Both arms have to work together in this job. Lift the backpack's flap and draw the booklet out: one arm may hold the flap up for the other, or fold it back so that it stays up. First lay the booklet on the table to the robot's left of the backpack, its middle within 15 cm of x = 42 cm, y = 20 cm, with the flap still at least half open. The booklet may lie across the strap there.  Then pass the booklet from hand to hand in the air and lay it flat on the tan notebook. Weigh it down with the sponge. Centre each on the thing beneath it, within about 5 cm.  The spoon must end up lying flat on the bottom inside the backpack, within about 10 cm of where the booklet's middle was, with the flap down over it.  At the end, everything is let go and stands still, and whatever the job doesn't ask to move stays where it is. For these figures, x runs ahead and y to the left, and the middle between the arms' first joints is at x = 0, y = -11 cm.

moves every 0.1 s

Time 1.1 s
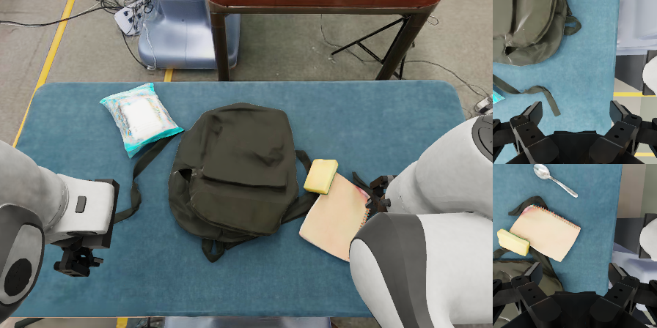C567 R554643275502600497502497400085e556555159 L430641273500600499501499400085e431556157

L504509506496486494500
L508519512492472489500
L509525518489469486500
L510523520490469487500
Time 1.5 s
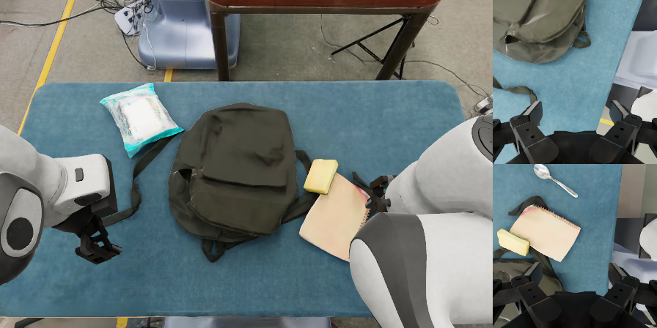C567 R554643275502600497502497400085e556555159 L433649278518598491538485409085e432551169

L511519517491469486500
L510520516491468486500
L509522516491468487500
L510522517491469487500
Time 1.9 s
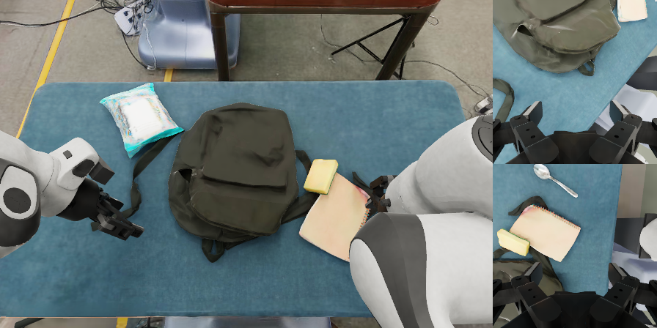C567 R554643275502600497502497400085e556555159 L436658285542591493571463440085e430548183

L511522517491469487500
L510522517491468487500
L509523517492468487500
L510522517492469486500
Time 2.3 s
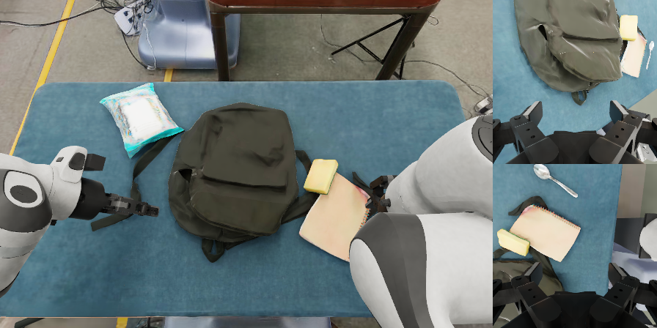C567 R554643275502600497502497400085e556555159 L440665291558581504580444478085e428547192

L513524514492469486500
L516525512493468486500
L522528504497467486500
L526530498500467486500
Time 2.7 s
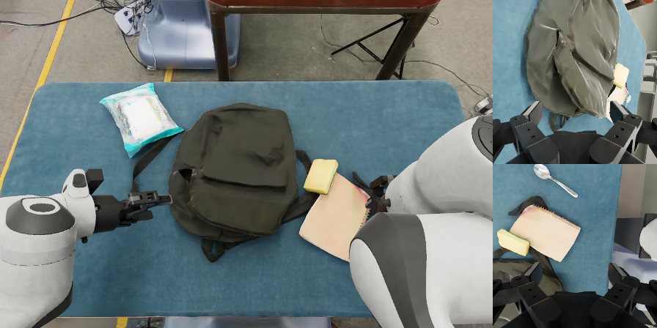C567 R554643275502600497502497400085e556555159 L447677295567567531563426524085e428548201

L533531489504470487500
L537532485506472487500
L539533480508471487500
L541536476509470487500e516508539
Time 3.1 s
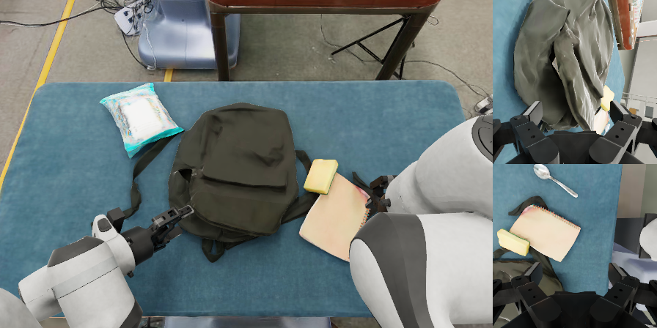C567 R554643275502600497502497400085e556555159 L460687290563553557539415536085e430549207

L528526483507478492500e513507530
L513516490505487497500e508505519
L502505498502496501500
L497497505
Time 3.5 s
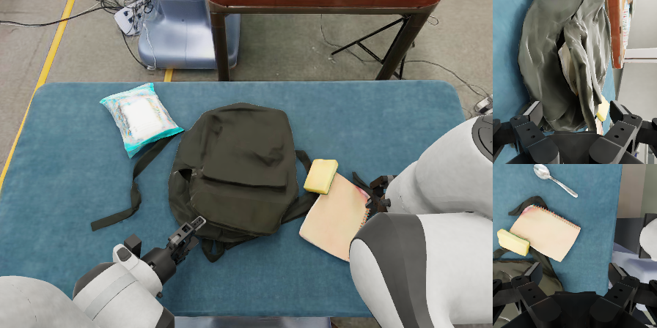C567 R554643275502600497502497400085e556555159 L466692287556547568530412536085e433550213

L499499502
L501501498
hold
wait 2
L511501511
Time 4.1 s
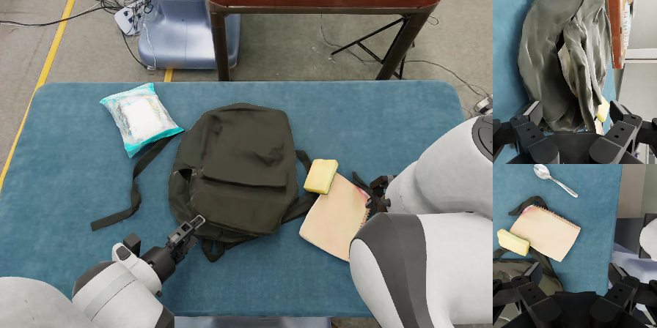C567 R554643275502600497502497400085e556555159 L465692287556547568530412536085e433550213

L521501521
L522502523
L513492521
L506480522
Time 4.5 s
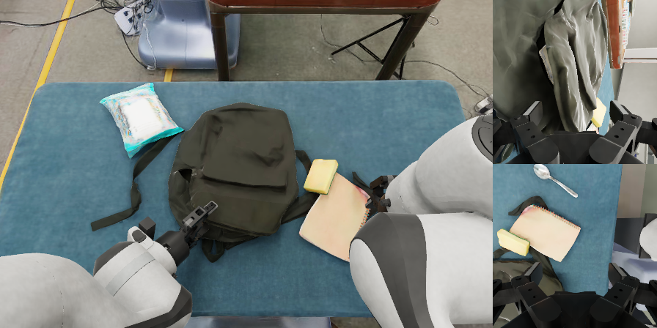C567 R554643275502600497502497400085e556555159 L473690297556547568529412536085e435551217

L505479519
L504479516
L500477516
L499472519
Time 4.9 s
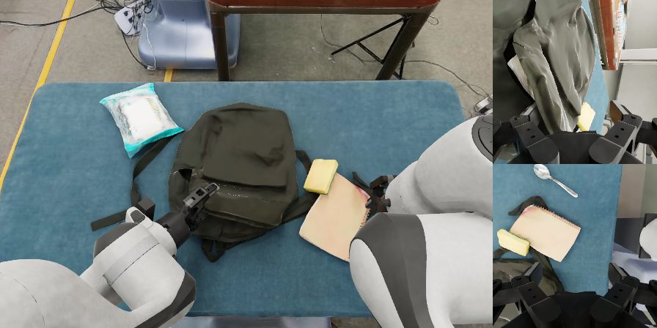C567 R554643275502600497502497400085e556555159 L474682304556547568529412536085e435550211

R507508500500494500493 L502476522
R515516500500489500493 L505483524
R518519500500489501500 L506484526
R517518501501489501494 L506488529
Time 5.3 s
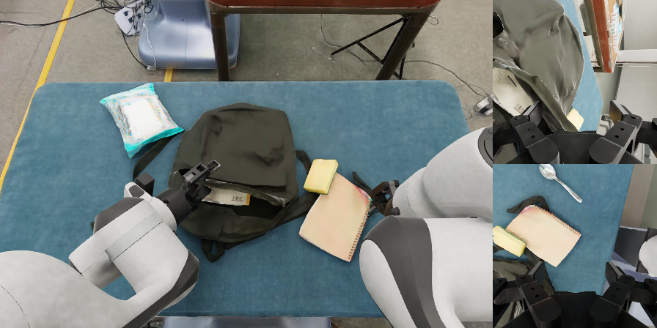C567 R559649275501600497517497401077e557554161 L476672315556547568529411536085e435549209

R516516501501488500494 L507493531
R515518500500489500500 L506496532
R516519500500488500493 L506501532
R517517502501487501493 L506504532
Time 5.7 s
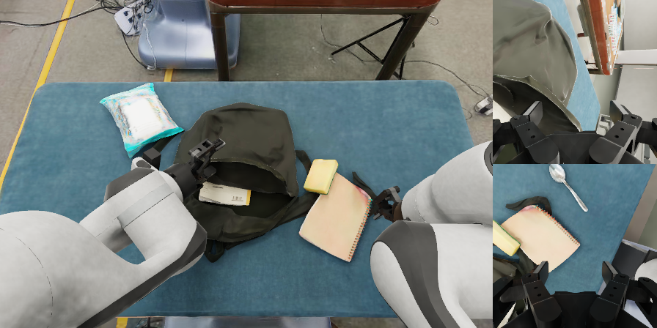C567 R565655275502600498532497405070e559554163 L478670326556547568530412536085e436551216

R516517500501489501495 L505506532
R516517500500489500493 L505511532
R516518501500488500493 L505514531
R516517501500489501494 L505516528
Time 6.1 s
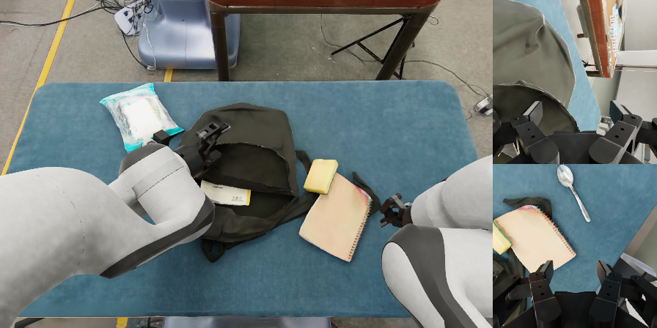C567 R571662275501600498548498412058e561552167 L480674339556547568529412536085e437556229

R516517500500489501494 L495504504
R516517500501488500494 L485491480
R516518501501488500495 L480483465
R517519500500489500493 L480491468500502500492
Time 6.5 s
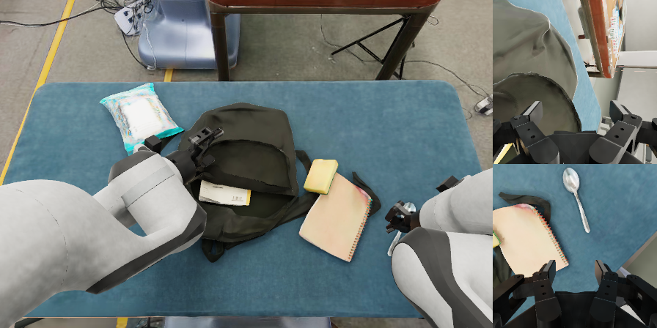C567 R579670275501600499564499424052e563551172 L476672334556548568530412537084e436554224

R517518501500488500493 L480503471499504501492
R517517501500488500493 L479507473498504501494
R516517501501489501493 L480510475498506502488
R516518500500489501493 L482515477498508503488
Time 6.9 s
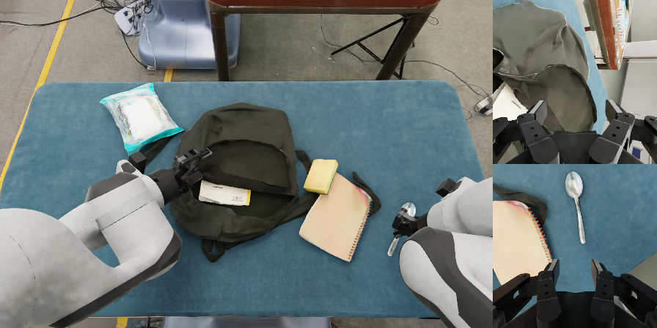C567 R586678275500600499577499436040e564549180 L468676322560551562536414536070e433552218

R516519501500488500495 L481521478498508502490
R513522501500490500494 L479521480498508502485
R510524502501493500494 L480521480498508503487
R509523500500494501500 L482519482498508503489
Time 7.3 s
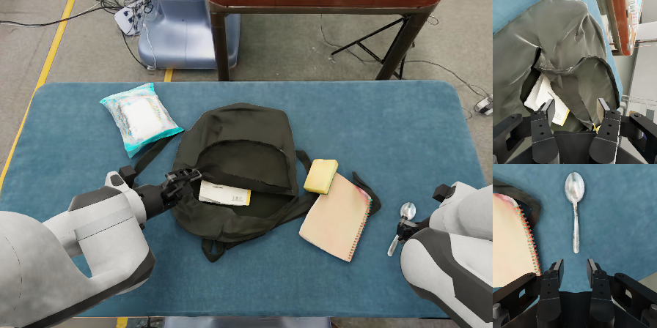C567 R590685275500600499584499446032e566548189 L461685314564555554543417535054e431552220

R505515501500496501500 L490512489499505501500
R502510502 L491510491499504501487
R500509502 L491510492499504502487
R500512500 L490511490498504502489
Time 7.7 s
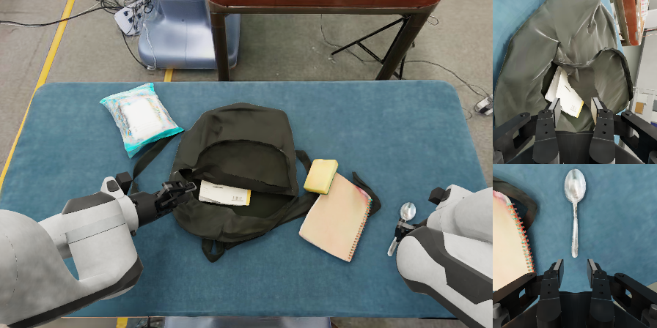C567 R592691275500600499586500449032e566548196 L457690309566558547548419534039e429553223

R500510500 L492508493499503501500
R500506501 L494506494
R500505501 L495505495500502500500
R500505500 L495505496
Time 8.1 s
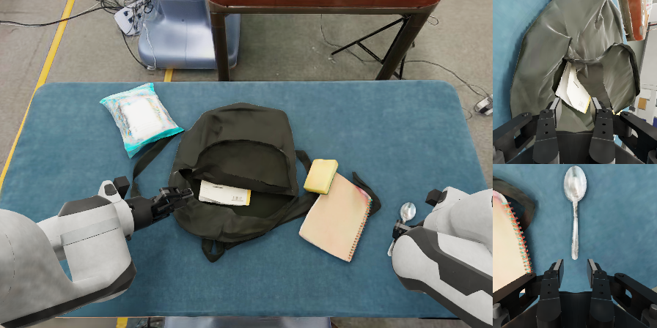C567 R592694275500600499586500449032e566548200 L455693306567559544549419533038e428554225

R500506500 L494504497500502501500
R501505500 L495504497
R501505501 L495504497500502501500
R500503501 L497503498
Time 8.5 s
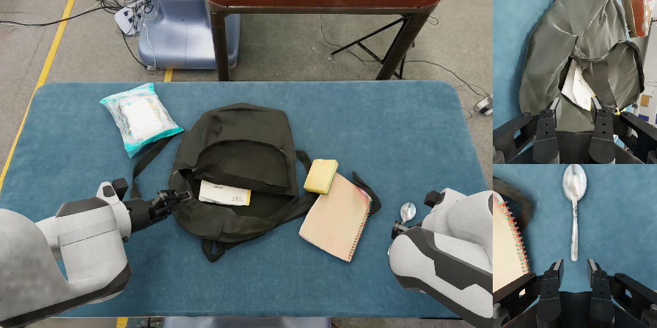C567 R592696275500600499586500449032e566548202 L453695305568560542551420532038e428554225

L498501499
hold
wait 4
L506507506
L513515512500501500500
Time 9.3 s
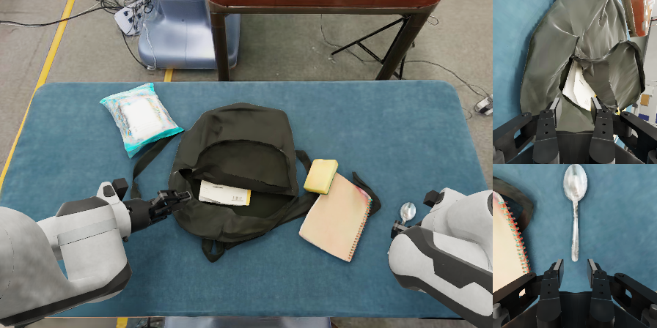C567 R592696276500600499586500449032e566548203 L453695305568560543551420532038e428555226

L518520515
L515516514499501500500
L508507508
L507504506500500501493
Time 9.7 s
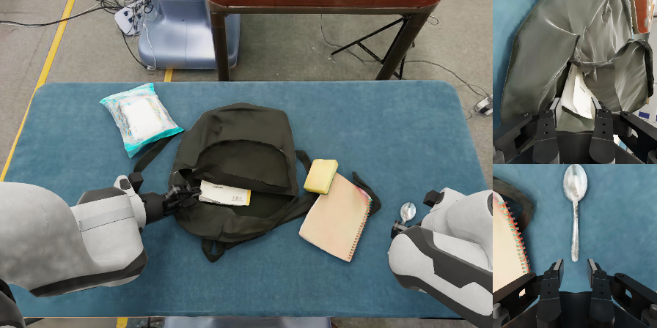C567 R592696276500600499586500449032e566549203 L459701310569560541551420531038e429559235

L509505505500500501493
L510505506500500500495
L507504505500500500494
L504503504500500500494
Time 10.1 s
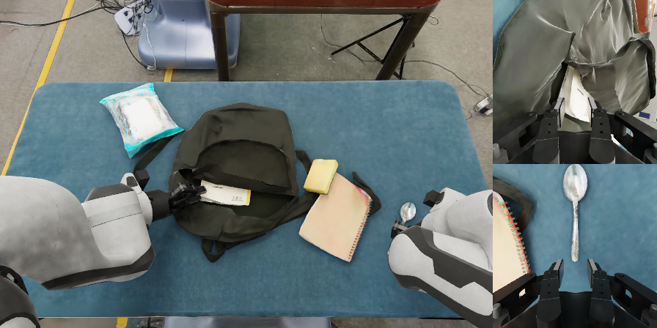C567 R592696276500600499586500449032e566549203 L463702312569560541551420531027e430560237

L506503504
L507504504
L505503503
L502500502500499501475
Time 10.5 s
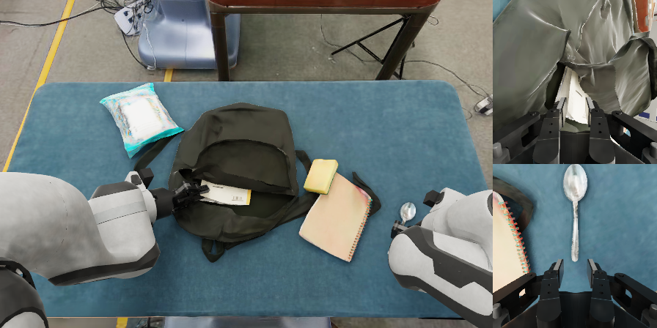C567 R592696276500600499586500449032e566549203 L465703314569560541551420531024e431561238

L500498501500499501475
L500498500500500500478
L501499499500500500486
L501500499499500500493
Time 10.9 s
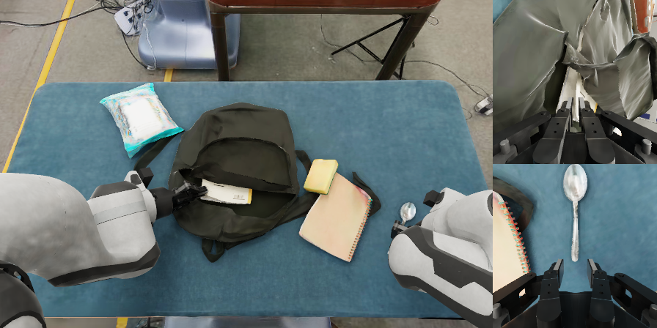C567 R592696276500600499586500449032e566549203 L465702314569560541551420531007e431561237

L500501499499500500493
L500501499499500500493
hold
L500489499495499497493
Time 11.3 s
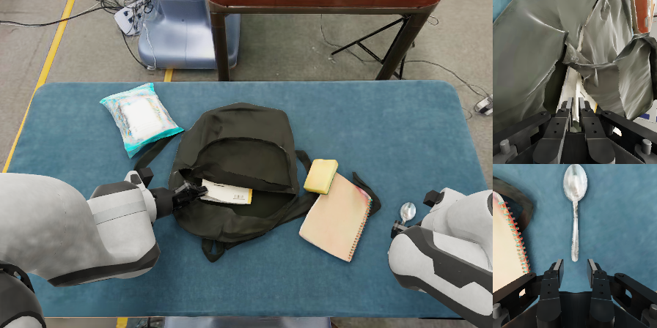C567 R592696276500600499586500449032e566549203 L465702314569560540550420532007e431560237

L500478499491499493493
L499470499490499491493
L499471498490499491494
L499481489493499493494
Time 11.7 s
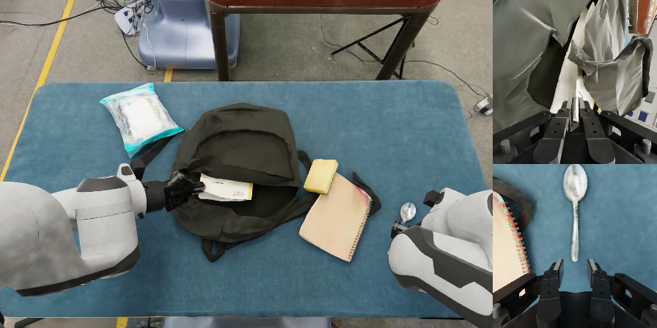C567 R592696276500600499586500449032e566549203 L464693313575557535541420543006e429557231

L498488482496500496494
L496497473
L496499473
L497502477
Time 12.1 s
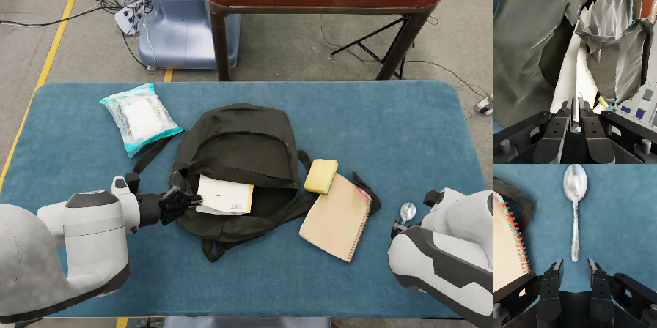C567 R592696276500600499586500449032e566549203 L463691303576556532539421547006e429554225

L497504479
L498510489
L499515494
L501513499500500500520
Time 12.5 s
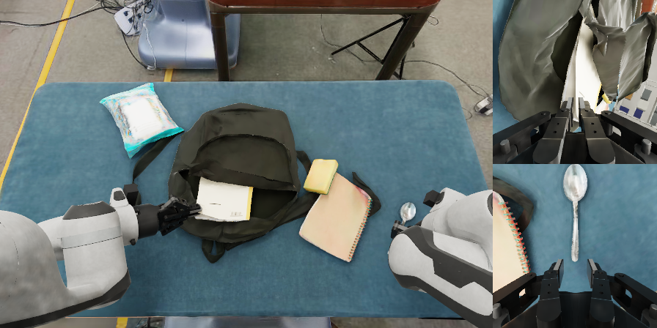C567 R592696276500600499586500449032e566549203 L463694298577555533538420547007e428554226

L501508499500500500519
L501503499500500500518
L501499501501500500511
hold
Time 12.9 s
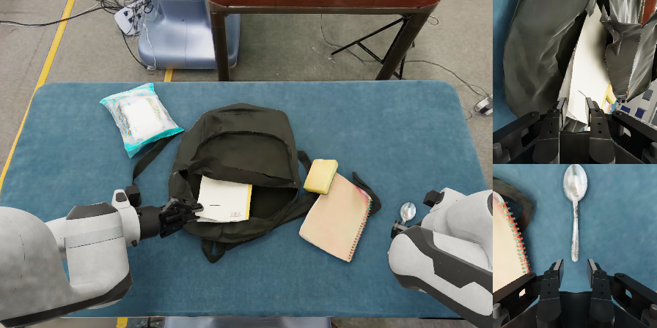C567 R592696276500600499586500449032e566549203 L463696298576556532538420547025e428555227

hold
hold
hold
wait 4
L492495497500500500510
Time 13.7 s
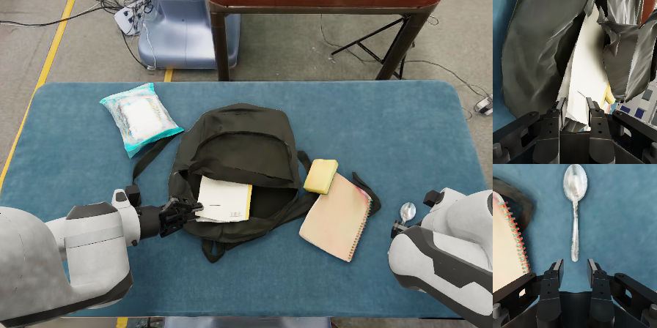C567 R592696276500600499586500449032e566549203 L463695298576556533538420546026e428555227

L484489494500500500510
L478485491499500499519
L480485491499500499511
L490493495499501500510
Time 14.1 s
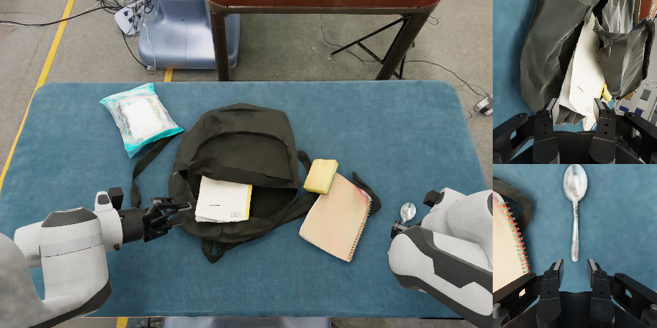C567 R592696276500600499586500449032e566549203 L455690295576555533538420546046e426552221

L498498498
hold
hold
hold
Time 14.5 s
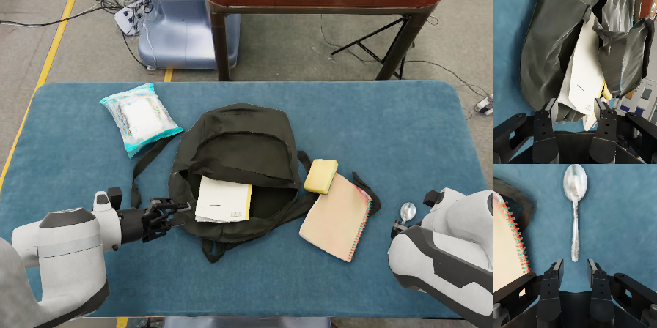C567 R592696276500600499586500449032e566549203 L455690295577556532538420547047e426552220

hold
hold
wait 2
L505509498508499502500
L511518496516498505500
